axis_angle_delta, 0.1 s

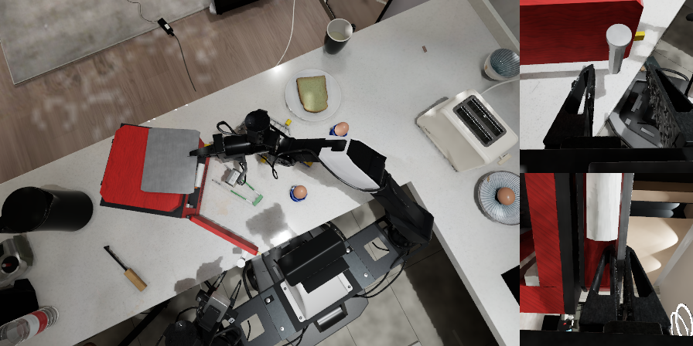R 471 105 242, 36 93 0, 0 0 100, 5. L 150 183 191, 41 -73 -54, -87 -50 1, 38. Camera 246 45 865, 15 -9 -98, -50 -86 0

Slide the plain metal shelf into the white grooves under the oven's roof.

right position: -0.1 0.2 0.0; gripper: 0.0
left gripper: 3.8
